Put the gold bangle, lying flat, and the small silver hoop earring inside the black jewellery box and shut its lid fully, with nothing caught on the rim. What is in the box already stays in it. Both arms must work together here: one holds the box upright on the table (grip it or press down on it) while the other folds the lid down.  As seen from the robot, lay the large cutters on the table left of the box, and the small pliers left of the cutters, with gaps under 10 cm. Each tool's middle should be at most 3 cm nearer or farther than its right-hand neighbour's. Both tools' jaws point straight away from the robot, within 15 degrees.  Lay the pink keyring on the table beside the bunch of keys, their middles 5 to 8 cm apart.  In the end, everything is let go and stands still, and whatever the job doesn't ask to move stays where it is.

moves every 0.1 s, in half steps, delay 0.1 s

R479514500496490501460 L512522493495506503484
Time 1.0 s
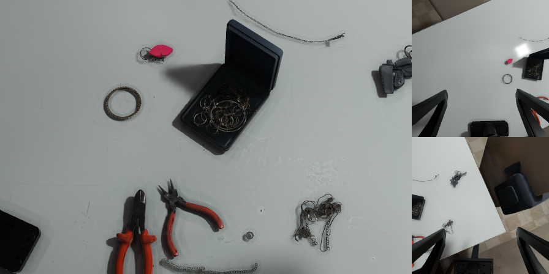C570 R592645298517588545593501463099 L437646366520588543591499459098

R459530498493478502460 L527542487490510505484
R424556496486458504460 L550582473482520511492
R395566496485442502471 L565604465477526514500
R374574496484430499483 L571620457474528517500
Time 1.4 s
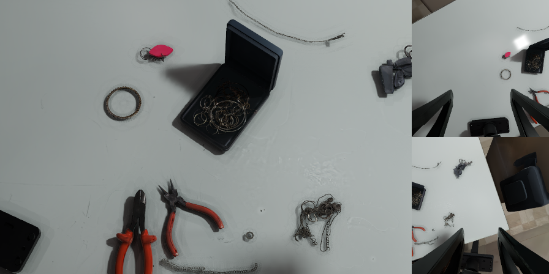C570 R583655297507592538598502478035 L445659362520593531586499449083

R370580497482426499500 L573624457473528519500
R372584495480426496500 L573630459472528523500
R376586494481428494500 L573636459474528526500
R379586493482428490500 L571636458476528526500
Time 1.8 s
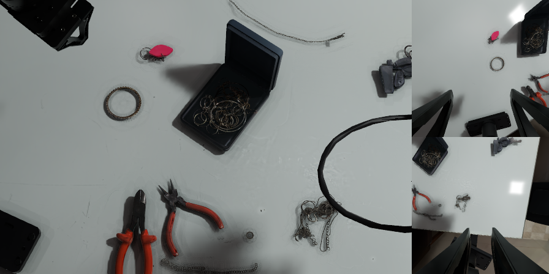C570 R559670297492596525598503521031 L459680354513598512574498432083

R381586494481430488500 L569634458477528529500
R381592494479430485500 L552632465482520524500
R383596492480432484500 L537632473488514519500
R386596491481430480500 L513598483492506512500
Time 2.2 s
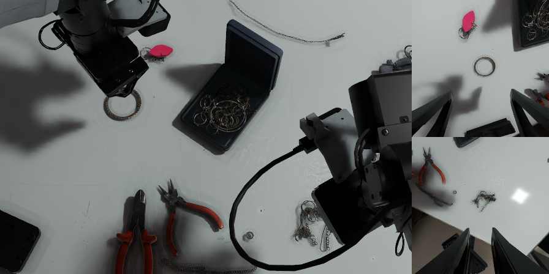C570 R540683296490599512584502554031 L469701349503600500563499422083

R388596492483430478500 L501566490496500507500
R412606495489444482500 L499534498
R437612494492458485500 L501520498
R471588491495476490500 L499512498
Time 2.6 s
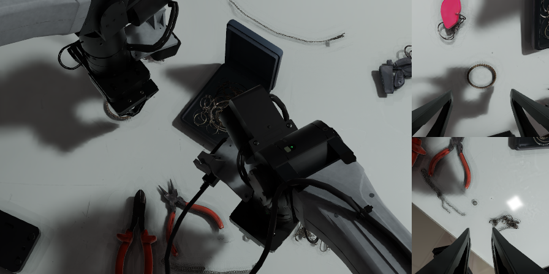C570 R520703296497600500558501581031 L470712348500600498562499421083

R490560491496486493500 L497510495
R499530496499494496500 L499508498
R499518498 L499506498
R499512498 L501506498
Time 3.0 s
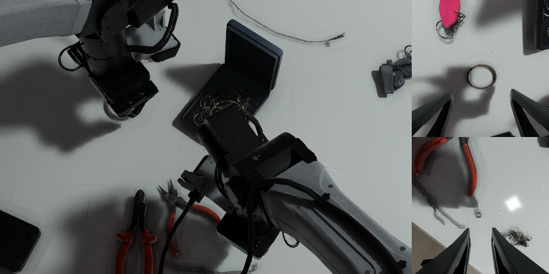C570 R519710296500600499555501583031 L470712347500600498562498421083

R497508497 L501506498
R497506497 L501506498
R497506497 L499504498
R497506497
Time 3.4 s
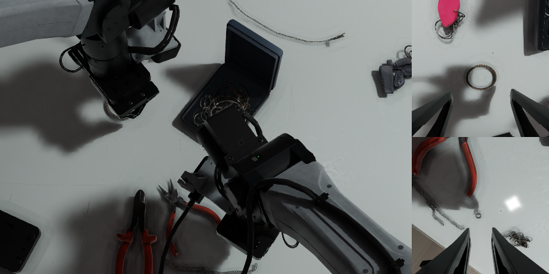C570 R519711296500600499555501584031 L470713347499600498562499422083

R499506498
hold
hold
hold
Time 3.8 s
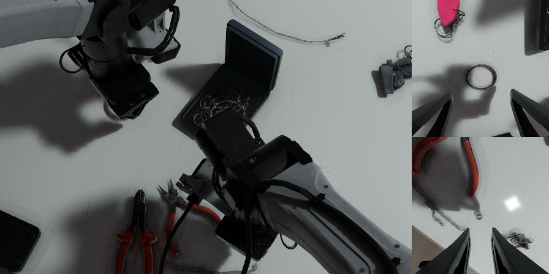C570 R519712295501600499554501584031 L470713347499600498562499422083

hold
R498514499 L503512503
R497526497 L505526504
R497532495 L502534501
R499530496 L497534497
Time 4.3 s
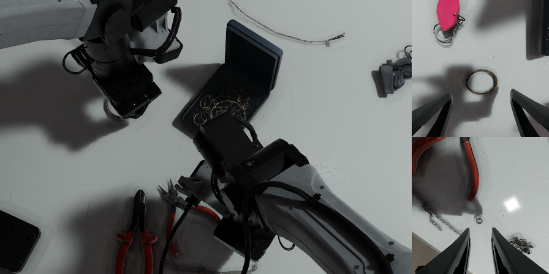C570 R519715295500600499553501585031 L471715348500600499562499422083

R501526498 L497526497
R502522499 L499522498
R502516499 L499516498
R502512499 L499514498
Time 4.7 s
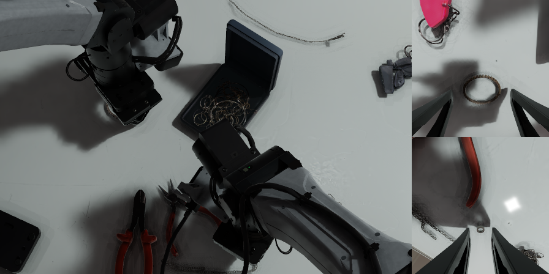C570 R519719295500600499553501585031 L470720348499600498562499422083

R501508498 L498510499
R500504500 L498506499
L498504499
L498504499
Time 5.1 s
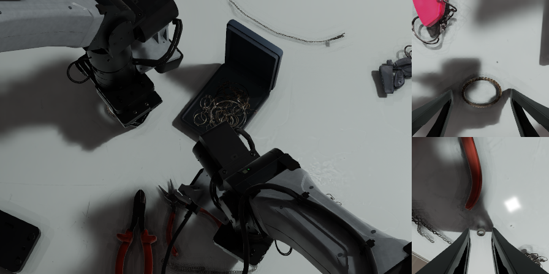C570 R519721295501600499553501585031 L470721348499600498562499422083

L498504499
L498504499
L498504499
L498504499
L498504499
L498504499
R500504500 L498504499
R499506502 L498504499
R502506499 L498504499
R502506499 L498504499
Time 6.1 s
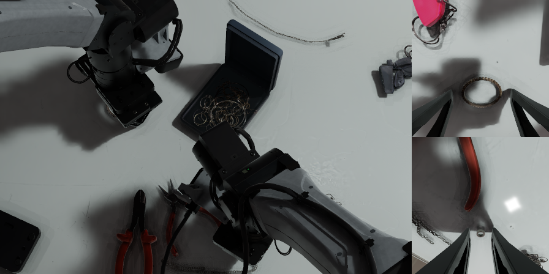C570 R518721295500600499553501585031 L470721348499600498562499422083

R502506499 L498504499
R502506499 L498504499
R502506499 L498504499
R502506499 L498504499
R502506499 L498504499
R502506499 L498504499
R502502499 L498504499
R502500499 L498504499
R502500499500500500476 L498502499499500502464
R502500499500500500476 L498500499499500502464
R502498499500500500490 L499498496498500499483
R502496499 L499496496498500499492
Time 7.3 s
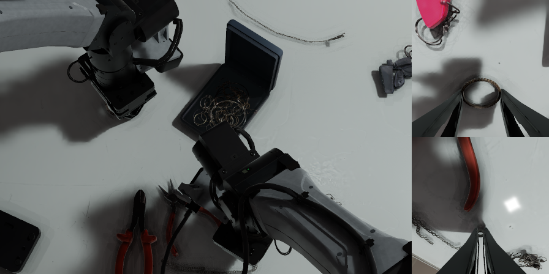C570 R519721295501600499553500585010 L470721348499600499562500422055

R493478508503500503500 L509476505501500496492
R486458519507500506500 L517456513504500495492
R485432521507500506500 L519432514504500493490
R485412521508500507500 L523410519507500490490
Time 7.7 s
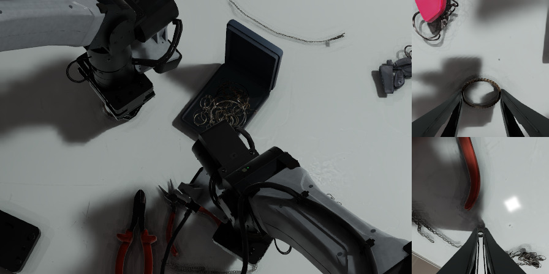C570 R518718295501600498553501585010 L470719348496600497562500422055

R489426516508500507500 L519422514507500490490
R495450509507500506500 L516438511507500490490
R501470498501500502500 L509456505506500493490
R504476495 L504462501504500493490
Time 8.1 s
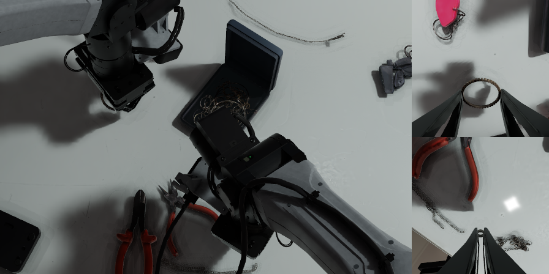C570 R518712296501600499553501585010 L470714348496600497562500422055

R500476500 L509464505507500492490
R499476504 L510464507507500492490
R499478502 L510466507507500492490
R499480502 L510468507505500491490
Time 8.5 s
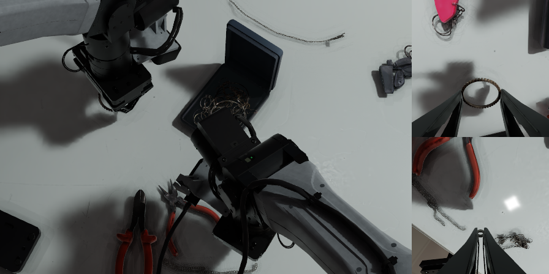C570 R519711295501600498553501585010 L469713347495600496562500422055

R499480502 L512468508505500491490
R499480502 L512468508507500492490
R499484504 L514470510507500492490
R499490504 L510480507504500493490
R499494504 L505490504
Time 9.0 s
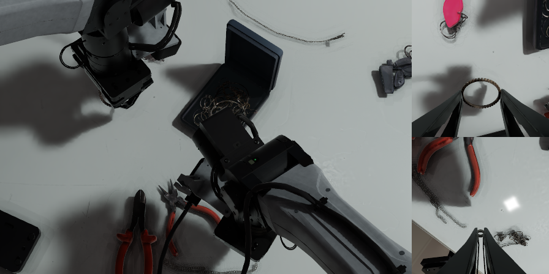C570 R519709295500600500553500585010 L470710348498600499562500422055

R497496503
R496496505
R497496503
R498498501
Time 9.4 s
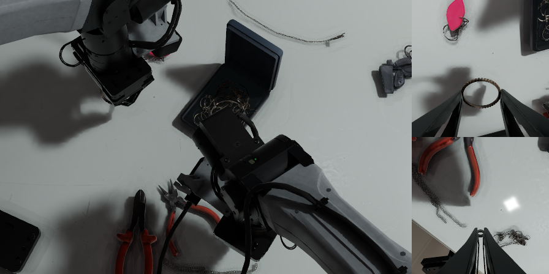C570 R518709295500600500553500585010 L470709348499600499562500422055

hold
hold
L497500497500520500490
L491500495500540500490
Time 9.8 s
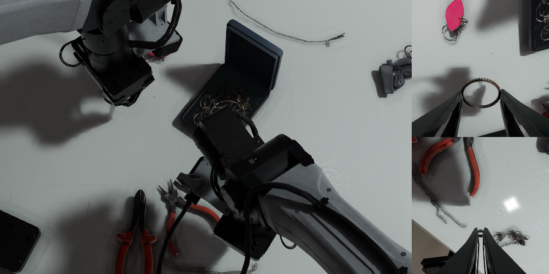C570 R518709295500600500553500585010 L471709348499600499561500421055

L481500492500576500490
L470502487499606502490
L460508482499626504490
L456514479498638506490
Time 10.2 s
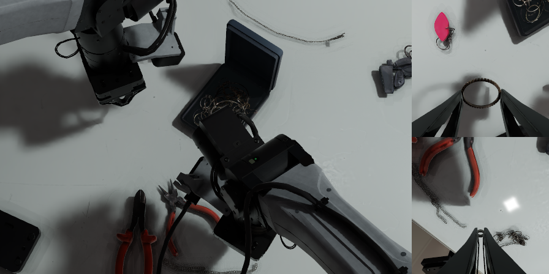C570 R518709295500600500553500585010 L470707348501600501531500405055

L456514479498638506490
L456514481498636506490
R494500525 L463514483496608505490
R487500550500502500500 L471516485496582505490
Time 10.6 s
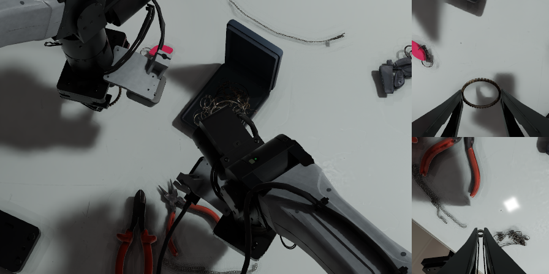C570 R518708296499600501553500585010 L464707346501600501462501408055

R478504596499504498500 L479516487496554505490
R477516618493508494500 L481516488496534505490
R471520640493508496500 L483514489496520505490
R469520645495508496500 L483514489496510505490
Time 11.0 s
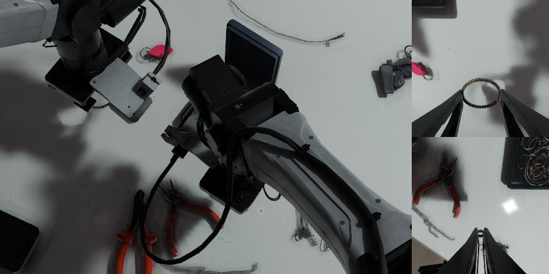C570 R513706316499600501557500582010 L463707345501600501443501418055

R474536622497506497500 L483514489496506505490
R480552596497504497500 L483516489496504505490
R484562560497504497500 L499510483494508500490
R489568538499506498500 L518506474492512493490
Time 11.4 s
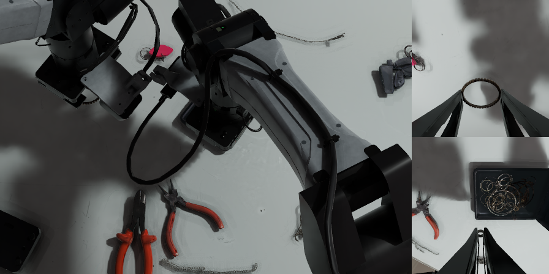C570 R508709334499600501557500582010 L459708347496600502444500417055

R499562510495506496500 L515506479491510495490
R500550506495504496500 L502506488
R504546501495504496500 L495506494
R504546499495504496500 L494506498
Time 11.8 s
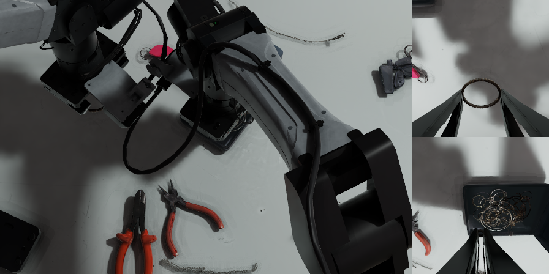C570 R508712335499600501558500582010 L462708345500600499441499420055

R505538497495504496500 L496504501
R506538493493504496500 L498502501
R507538492491504495500 L498502501
R507538492491504495500 L497502503
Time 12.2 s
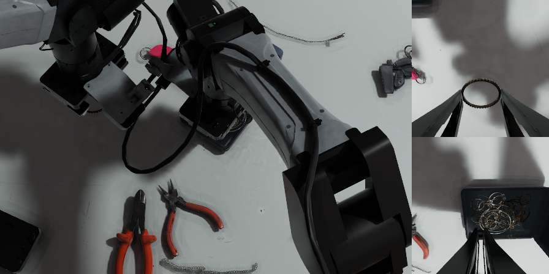C570 R507713336499600502558499581010 L462709344500600499440499420055

R506532493493504496500 L497502503
R506520495
R505510497
R505506497
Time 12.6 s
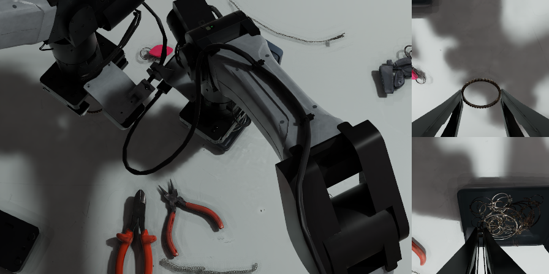C570 R508717335500600499559501580010 L462709344500600499440499420055

R502504499
R501504498
hold
hold
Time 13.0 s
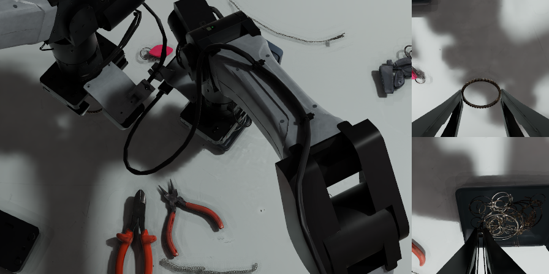C570 R508718335500600499560501580010 L461709344499600499440498420055

hold
hold
R500500500501498498508
R500500500501498498508
R500500500500498500506
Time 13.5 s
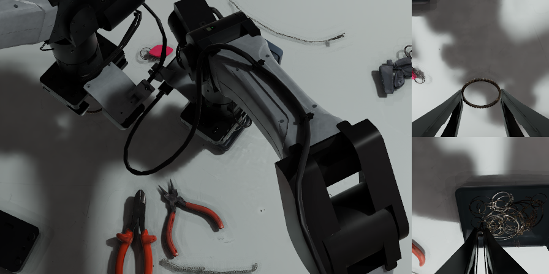C570 R508718335500600499560501580016 L461709344499600499440498420055

hold
hold
hold
R500490500
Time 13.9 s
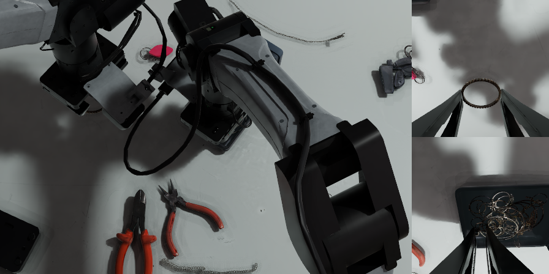C570 R508718335500600498560501580017 L461709344499600499440498420055

R502482501
R500466500
R499446504
R513422512516500515500
R530404519529500529500
R570388517544500555500 L523500499
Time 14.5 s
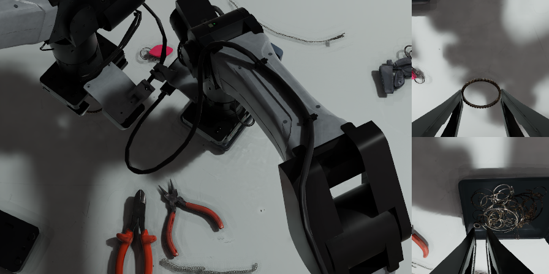C570 R511714334498600500560501580017 L461709344499600499440498420055

R593376517557498573500 L544498499
R601394526560494585483 L588496499
R587416536562486587483 L619490500503496497490
R559446547555480583500 L638490497503494497490
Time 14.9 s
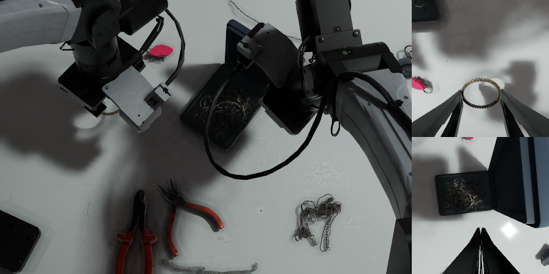C570 R533700344463585538567496574000 L473710344498600498438497422055

R538460547549476579500 L643490495503490497490
R510462536537476563500 L645492495503490497490
R490480514521476548500 L645492495502490499490
R480482498511482533500 L620506498501490498490
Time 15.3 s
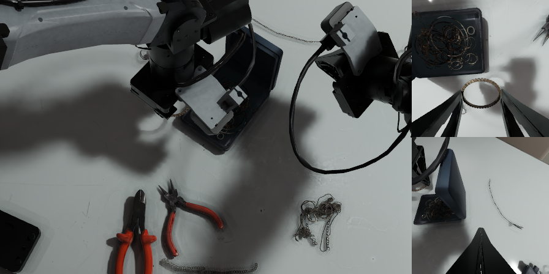C570 R542697353439560552564498577000 L497709343497600499438497422055

R482478497510486524500 L596522501501490496490
R485480495506490516500 L554530501501492498490
R491486495503494511500 L531530501501494498490
R493488496502496509500 L518522501
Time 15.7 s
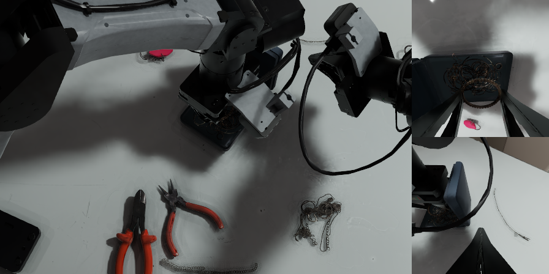C570 R540696353433553551560500580000 L507715343496600498440497420055

R495488496502496507500 L516516501
R495490496502496507500 L511514499
R497492497 L509512498
R499494498 L506510495
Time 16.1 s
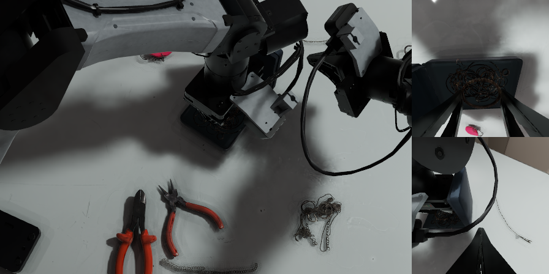C570 R540695353431552551559501580000 L508716344498600499440498420055

L506506495
L506506495
L506504495
L506504495
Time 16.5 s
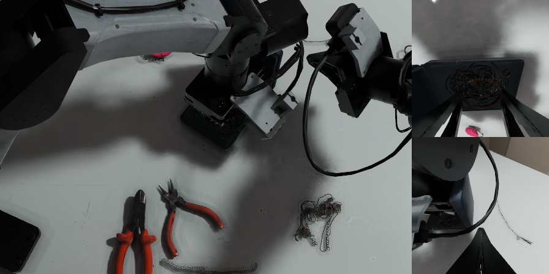C570 R539695353430550550559501581000 L509717344498600499441498420055

L503504497
L503504497
hold
hold
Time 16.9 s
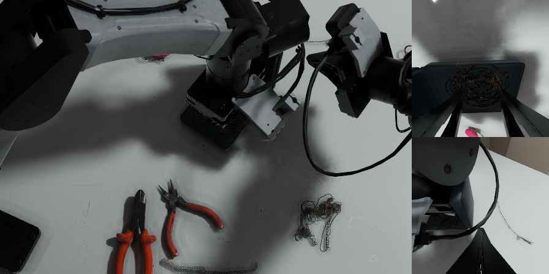C570 R539695353430550550559501581000 L509717344498600499441498419055

hold
hold
L500500500500500500514
L500500500500500500507
hold
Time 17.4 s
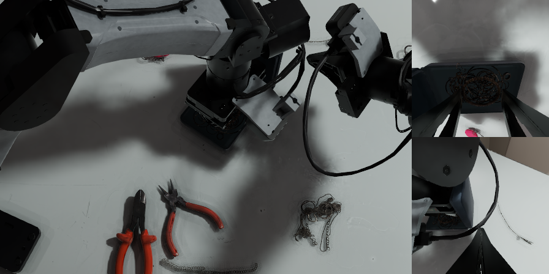C570 R539695353430550550559501581000 L509717344498600499441498419064

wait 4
L500492500
L500486500
L500466500
L504448501
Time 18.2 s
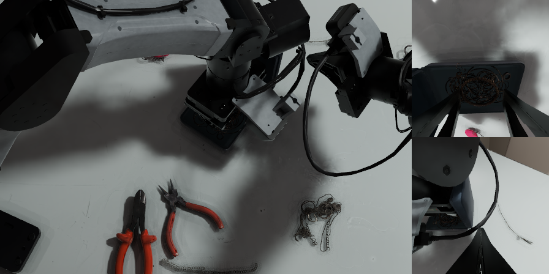C570 R539695353430550550559501581000 L508717343497600499441497419062

L490442478500494492500
L473444452500488487500
R496498522 L471450452490454470500
R491498543 L492456471482420449500
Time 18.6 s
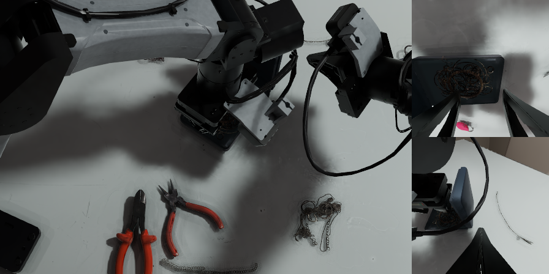C570 R539695353430550550559501581000 L505713338500600498446498416062

R463498560 L500466485479398437537
R437502563 L490472491475386436537
R427502541 L486474490482384434517
R441502522 L486476492486382433500
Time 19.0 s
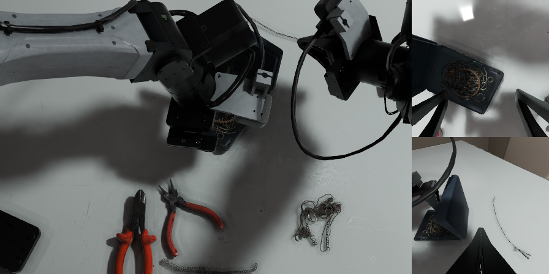C570 R532695360429550550558500581000 L507711337539592505496507400098

R468502516 L482480497496380436500
R482504511 L479488502505378441500
R487504509 L473492513518374447500
R488504507 L466490530529370450500
